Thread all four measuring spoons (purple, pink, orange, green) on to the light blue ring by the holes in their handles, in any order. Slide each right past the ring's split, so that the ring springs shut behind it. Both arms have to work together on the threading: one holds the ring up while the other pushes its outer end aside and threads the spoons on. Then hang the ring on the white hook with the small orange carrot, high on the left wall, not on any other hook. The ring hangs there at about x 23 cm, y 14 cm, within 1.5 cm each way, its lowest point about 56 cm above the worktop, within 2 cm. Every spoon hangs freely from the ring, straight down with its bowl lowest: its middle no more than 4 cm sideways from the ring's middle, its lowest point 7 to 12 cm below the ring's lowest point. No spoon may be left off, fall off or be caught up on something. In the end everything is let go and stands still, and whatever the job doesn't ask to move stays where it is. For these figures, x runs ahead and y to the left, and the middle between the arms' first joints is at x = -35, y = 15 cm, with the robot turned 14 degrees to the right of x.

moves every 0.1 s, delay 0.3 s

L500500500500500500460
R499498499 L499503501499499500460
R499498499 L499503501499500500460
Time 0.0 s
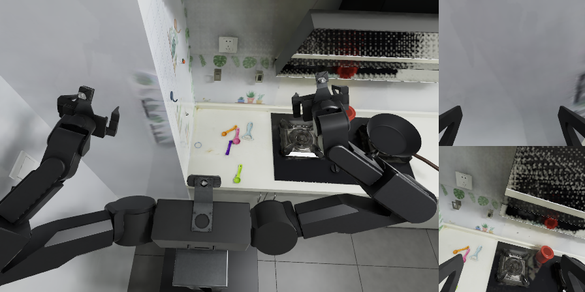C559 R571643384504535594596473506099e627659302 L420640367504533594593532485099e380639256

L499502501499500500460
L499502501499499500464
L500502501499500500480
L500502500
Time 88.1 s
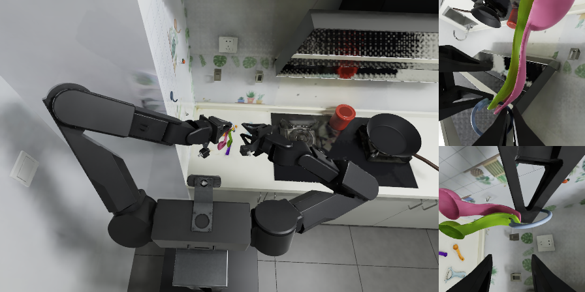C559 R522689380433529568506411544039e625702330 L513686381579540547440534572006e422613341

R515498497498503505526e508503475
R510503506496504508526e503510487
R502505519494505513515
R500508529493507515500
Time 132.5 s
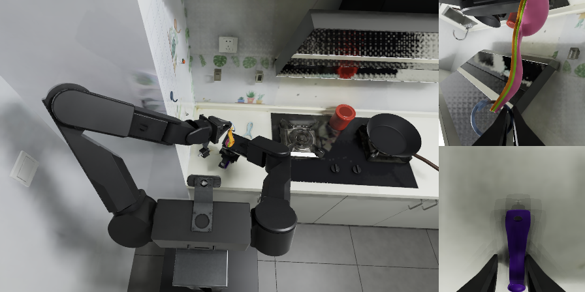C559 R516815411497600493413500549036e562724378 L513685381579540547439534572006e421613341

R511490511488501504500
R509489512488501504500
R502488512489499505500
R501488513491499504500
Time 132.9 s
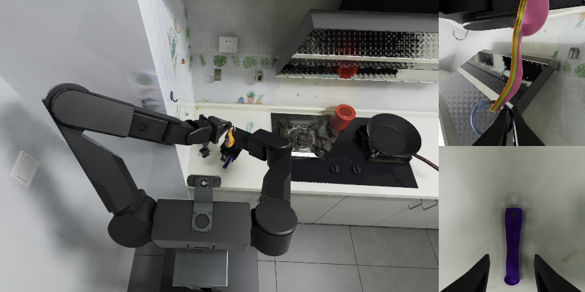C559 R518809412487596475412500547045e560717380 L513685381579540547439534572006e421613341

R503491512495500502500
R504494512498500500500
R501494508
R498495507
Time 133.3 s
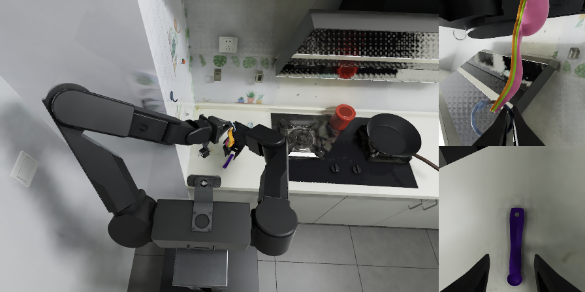C559 R518806413479589460411500546045e556714382 L513685381579540547439534572006e421613341

R497495505
R496495505
R496495505
R497496504
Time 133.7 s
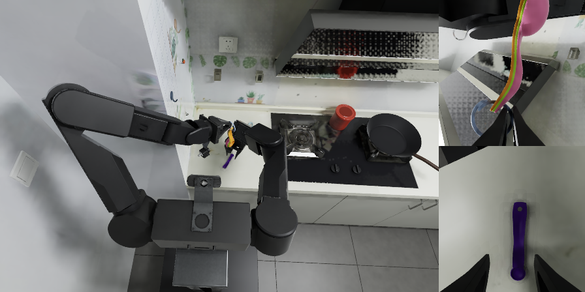C559 R519806414479588458411500546045e554714383 L513685381579540547439534572006e421613341

R499498503
hold
hold
hold
hold
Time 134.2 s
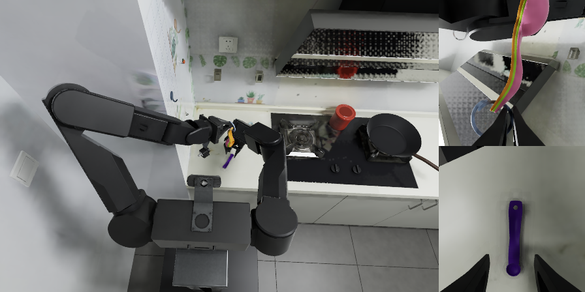C559 R518805415479589459411500546045e553713383 L513685381579540547439534572006e421613341

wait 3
R500501500
R499503500500501500500
R497506499500502500500
R495509497
R494511497499502501500
R494515494
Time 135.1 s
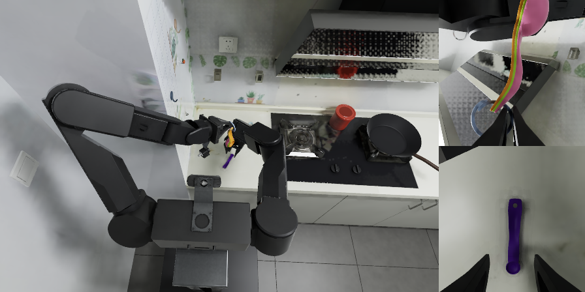C559 R518805416479589460411500546045e552714383 L513685381579540547439534572006e421613341

R495518492
R496516492
R498511494
R498509496
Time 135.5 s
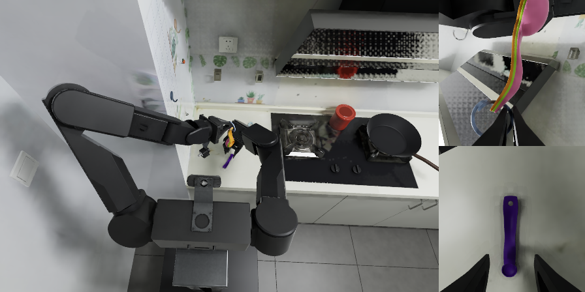C559 R517808416479589460412500547045e550715383 L513685381579540547439534572006e421613341

R498509497
R497510496
R498510495
R499511496
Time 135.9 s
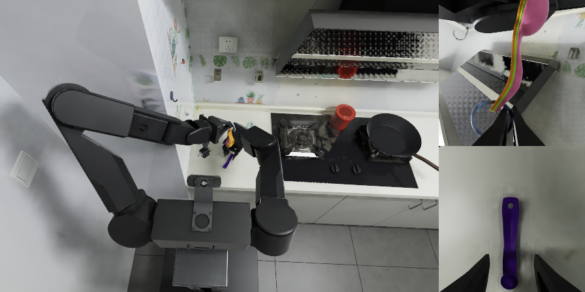C559 R516812415479589460412500548045e548718382 L513685381579540547439534572006e421613341

R500509497
R500507497
R500507497
R500506497
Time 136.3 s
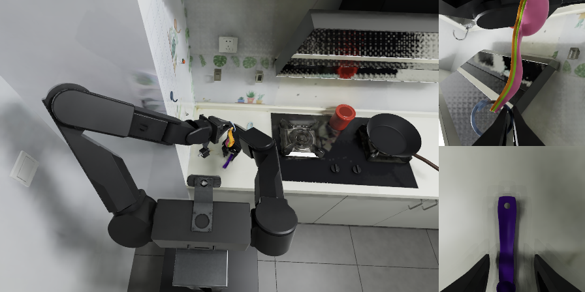C559 R516815415478589461412499548045e546720381 L513685381579540547439534572006e421613341

R500505495
R500504495499501500495
R500503496499501500495
R500503496499500501492
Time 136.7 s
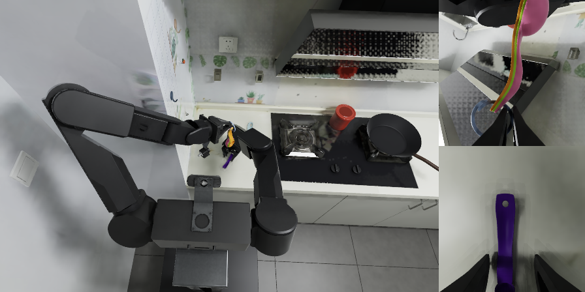C559 R516816415478589461412499548045e545721381 L513685381579540547439534572006e421613341

R500503495499500501492
R501503496499501500492
R501502498500500500492
R500500499500500500492
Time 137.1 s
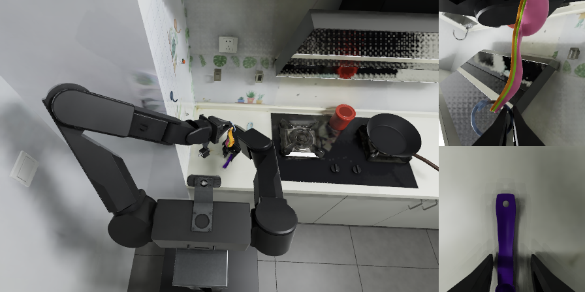C559 R516816415478589461412500548036e545721381 L513685381579540547439534572006e421613341

R500500499500500500492
R499500499500500501492
R499500499500500501492
R500500499500500500492
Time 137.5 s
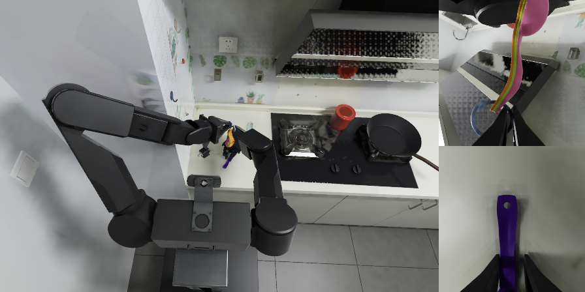C559 R516816415478589461412500548023e545722381 L513685381579540547439534572006e421613341

R502500500500500500494
R502500500500500500494
R503500501500501500495
R502500501500501500506
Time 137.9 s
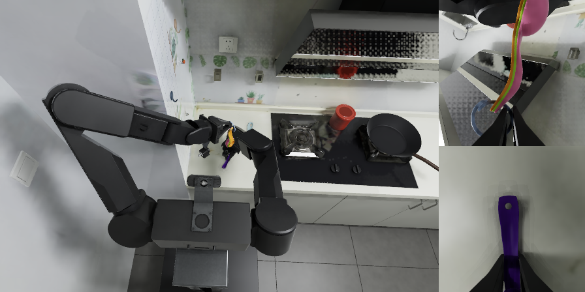C559 R515816414478589461412499548015e545722381 L513685381579540547439534572006e421613341

R502500501
hold
hold
hold
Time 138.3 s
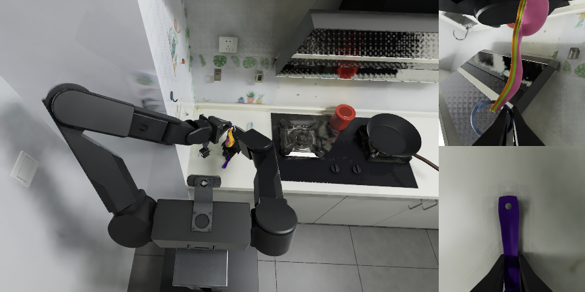C559 R515816414478589461412499548015e546722381 L513685381579540547439534572006e421613341

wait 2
R501498500
R501496500
R501487500
R499479501
R502469503502501503500
R504459508505503505500
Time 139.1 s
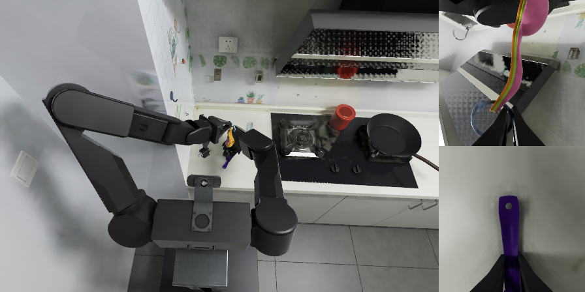C559 R516816413478589460413501550015e549720381 L513685381579540547439534572006e421613341

R512456508507507507500
R515458505508509509500
R517457502507510510500
R517455503508511510500
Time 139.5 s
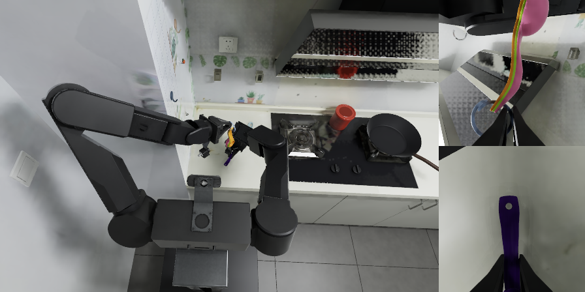C559 R519806414473590465417496555015e560715381 L513685381579540547439534572006e421613341

R516450506509512510500
R517448504508512510500
R518448502508512509500
R518447501507512508500
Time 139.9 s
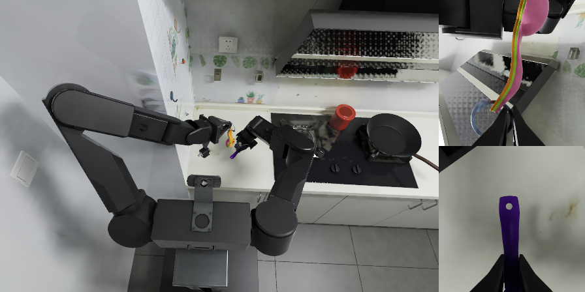C559 R528791416457589481430481569015e584710373 L513685381579540547439534572006e421613341

R515445498506512508500
R515447496505512508500
R513446494505510507500e528487475
R513446494504510505500e524480478
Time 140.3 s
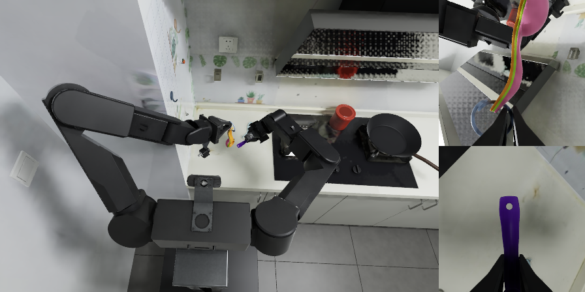C559 R537769418446584501449467580015e602707361 L513685381579540547439534572006e421613341

R514446493504509503500
R510440493504508504500
R508442489504507503500
R506444488504506502500
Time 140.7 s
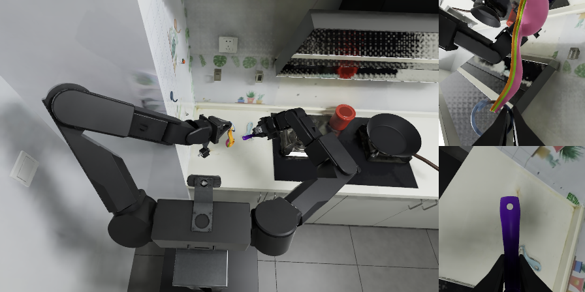C559 R543750415439579513468461586015e613703351 L513685381579540547439534572006e421613341

R503448483502504501500
R501450480501503500500
R498451478
R497451476503501498500
